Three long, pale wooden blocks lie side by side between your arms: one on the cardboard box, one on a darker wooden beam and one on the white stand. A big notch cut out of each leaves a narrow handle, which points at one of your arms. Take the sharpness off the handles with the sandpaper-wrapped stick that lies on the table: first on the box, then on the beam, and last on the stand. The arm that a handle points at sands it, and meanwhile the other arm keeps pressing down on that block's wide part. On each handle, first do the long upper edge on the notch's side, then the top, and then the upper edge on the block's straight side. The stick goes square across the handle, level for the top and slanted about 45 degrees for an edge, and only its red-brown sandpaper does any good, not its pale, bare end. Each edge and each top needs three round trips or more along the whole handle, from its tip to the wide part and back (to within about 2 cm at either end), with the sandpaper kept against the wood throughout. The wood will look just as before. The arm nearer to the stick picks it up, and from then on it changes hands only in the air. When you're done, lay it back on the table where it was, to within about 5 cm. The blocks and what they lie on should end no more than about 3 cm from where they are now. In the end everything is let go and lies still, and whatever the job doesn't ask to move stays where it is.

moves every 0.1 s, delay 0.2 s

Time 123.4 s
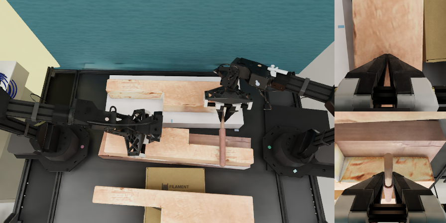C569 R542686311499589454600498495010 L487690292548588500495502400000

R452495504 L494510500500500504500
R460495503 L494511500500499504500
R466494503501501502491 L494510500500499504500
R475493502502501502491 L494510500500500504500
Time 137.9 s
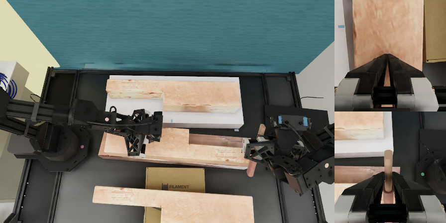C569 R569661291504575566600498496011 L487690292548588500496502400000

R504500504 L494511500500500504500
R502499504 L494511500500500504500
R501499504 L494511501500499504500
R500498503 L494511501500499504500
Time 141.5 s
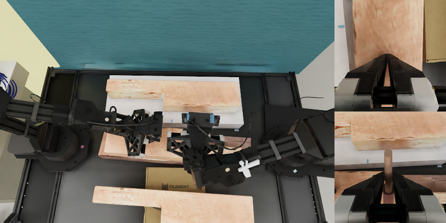C569 R517663297505569572600498494010 L487690292548588500496502400000

R521495495 L494511500500500504500
R532494496 L494511500500500504500
R539494496 L494511500500499504500
R545495495498498502491 L494511500500500504500
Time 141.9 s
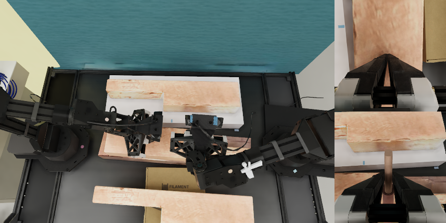C569 R523663297507567574600497493010 L487690292548588500496502400000

R549496494498498502491 L494511500500500504500
R552497494498498502491 L494510500500499504500
R554499494 L494510500500499504500
R554500494 L494511500500500504500
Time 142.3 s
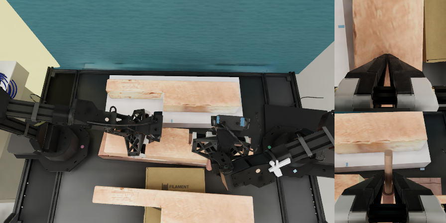C569 R539663296505567574600499494010 L487690292548588500496502400000

R553502496 L494510501500500504500
R549502496 L494510500500499504500
R545503496 L494511500500499504500
R537503496 L494511500500500504500
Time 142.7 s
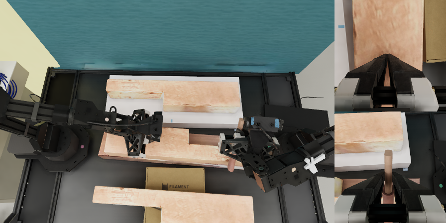C569 R558663296504567574600500494010 L487690292548588500496503400000

R532503496 L494510500500500504500
R523503497499499499491 L494511501499499504500
R516504498 L494511500500500504500
R509504498500499498491 L494510500500500504500
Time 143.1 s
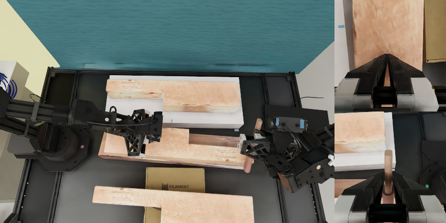C569 R569663296504568574600501494010 L487690292548588500496503400000

R504504499 L494510500500500504500
R502504498 L494510500500500504500
R502503498 L494510500500500504500
R501502498 L494510500500500504500
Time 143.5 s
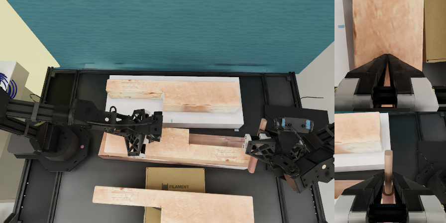C569 R571663296504567574600501494010 L487690292548588500496502400000

R501503498 L494511500500500504500
R501503498 L494511500500500504500
R501502498 L494511500500500504500
R500501498 L494510500500500504500
L494510500500499504500
L494510500500500504500
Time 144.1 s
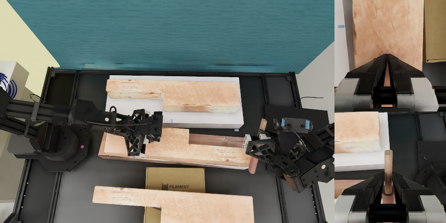C569 R571664296504567574600500494010 L487690292548588500496502400000

L494510500500500504500
L494511500500500504500
L494511501500500504500
L494511500500500504500
L494511500500499504500
R497499500503500500491 L494510501500499504500
R494498499505500500491 L494511500500500504500
R485497500505500500491 L494510500500500504500
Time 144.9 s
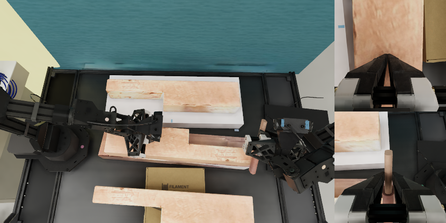C569 R571664296504567574600499495011 L487690292548588500496502400000

R477497501503501501491 L494511500500499504500
R467497504 L494510501500499504500
R460498506501501501491 L494511500500500504500
R453498507 L495510500500500504500
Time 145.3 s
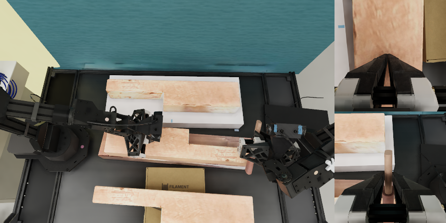C569 R564664295504564577600498496010 L487690292548588500496502400000

R449498507 L494510500500499504500
R446497508501502502491 L494511501500499504500
R444496508501502502491 L494511500500500504500
R445495507501501503491 L494510500500500504500
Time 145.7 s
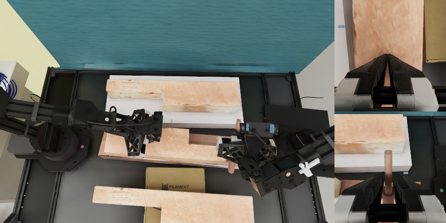C569 R548665296505563578600497496010 L487690292548588500496502400000

R447494508501501503491 L494510500500499504500
R452493507501501503491 L494510500500500504500
R456494507501501503491 L494511500500500504500
R464493506501501503491 L494511500500500504500
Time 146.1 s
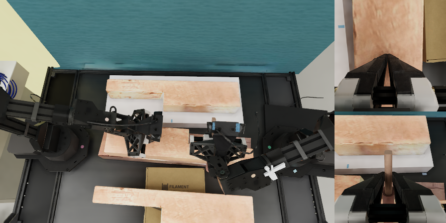C569 R529665297505562578600497496010 L487690292548588500496502400000

R471491506501502503491 L494511500500500504500
R481490506502502503491 L494510500500499504500
R489490506503502503491 L494511500500500504500
R501490504502501503491 L494511500500500504500
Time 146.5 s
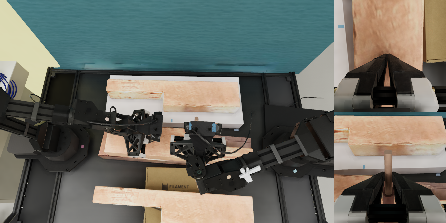C569 R518666297505561579600497496010 L487690292548588500496502400000

R509490503502501503491 L494511500500500504500
R520490501502501503491 L494511500500499504500
R529489501501501503491 L495510500500500504500
R539489501501501503491 L494511500500500504500
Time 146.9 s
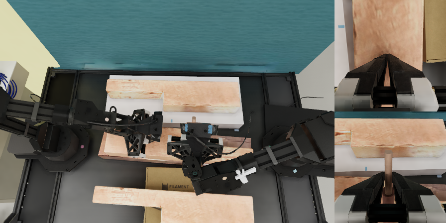C569 R520666297506559581600496496010 L487690292548588500496502400000

R546490501501501504491 L494510500500499504500
R552492500500501504491 L494511501500500504500
R554493499500501503491 L494510500500500504500
R557494499 L494510500500499504500
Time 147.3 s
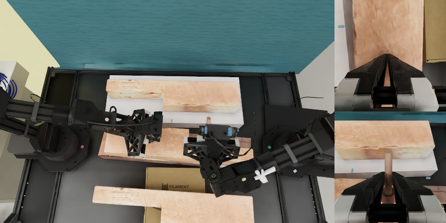C569 R534665297505557582600497496010 L487690292548588500496502400000

R557496499 L494511500500499504500
R555497499 L494512500500500504500
R553498500501501502491 L494510500500500504500
R546499501 L494511500500500504500
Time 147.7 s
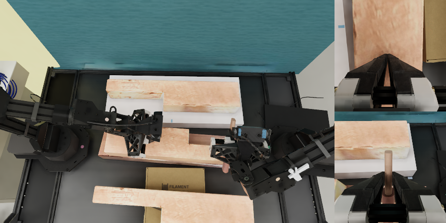C569 R553665296505557582600498495010 L487690292548588500496503400000

R542499501 L494511500500499504500
R534500502 L494511500500499504500
R527500502501501501491 L494511500500500504500
R516500502502501500491 L494511501500500504500
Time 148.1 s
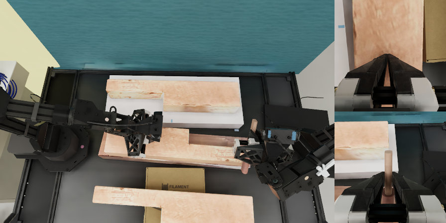C569 R567665296504557582600499496010 L487690292548588500496503400000

R508500502503501500491 L494511500499499504500
R497499501503501501491 L494511500500499504500
R489497501 L495511501500500504500
R477497502 L494511500500500504500
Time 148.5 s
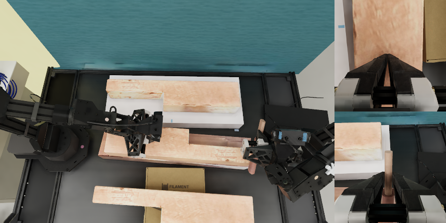C569 R570665296504555583600499496010 L487690292548588500496503400000

R468497504502501501491 L495509500500500504500
R459497505 L494511500500499504500
R454497506 L494511500500500504500
R449497507 L494510500500500504500
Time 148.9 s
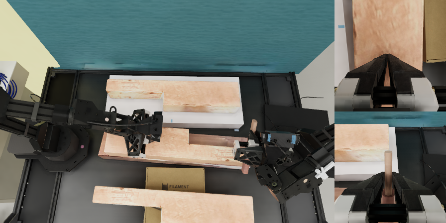C569 R561665296504553585600498497010 L487690292548588500496503400000

R446497508501502502491 L494511500500499504500
R446496507 L494511500500499504500
R446495507 L494511500500500504500
R448494507501501502491 L494511500500500504500
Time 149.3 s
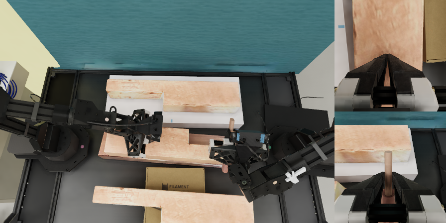C569 R543665297505552585600497496010 L487690292548588500496503400000

R451494508502501503491 L494511500500500504500
R458493507501501503491 L494510500500499504500
R463493507501501503491 L494511500500499504500
R473491506501501503491 L494510500500500504500
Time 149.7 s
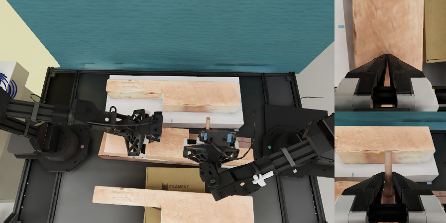C569 R526666297505551586600497496010 L487690292548588500496503400000

R480491505502501503491 L494510501500500504500
R491490505503502503491 L494511500500500504500
R499490504503502503491 L494510500500500504500
R510490503502501503491 L495510500500500504500
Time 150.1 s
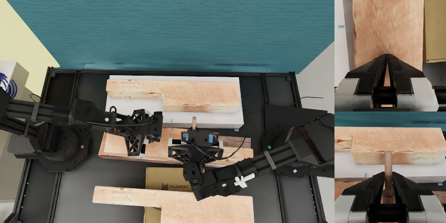C569 R518666297505549587600496497010 L487690292548588500496503400000

R517489501502501503491 L494510500500500504500
R530489500501501503491 L494511501500499504500
R538489501501501504491 L494511500500500504500
R547490501500501504491 L494510499499500504500
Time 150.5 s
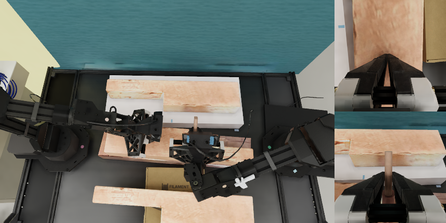C569 R522666297506546588600496496010 L487690292548588500496503400000

R551492500500501503491 L494511500500499504500
R555493499 L494512501500499504500
R557494499501501502491 L494511501500500504500
R556495499 L494511500500500504500
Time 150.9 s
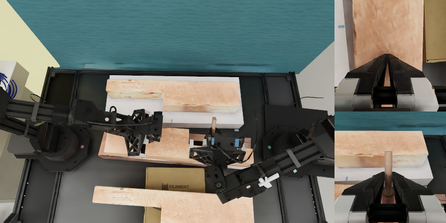C569 R538665297506546589600496495010 L487690292548588500496502400000

R556497500 L494511500500499504500
R552498500 L494511501500499504500
R548499500501501502491 L494511501500500504500
R541499501 L494510500500500504500
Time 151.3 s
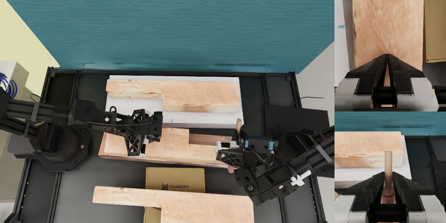C569 R557665296505545589600498496010 L487690292548588500496502400000

R535499501 L494511500500499504500
R525499502 L494510501500499504500
R518499502501501501491 L494510500500500504500
R511500503 L494511500500500504500
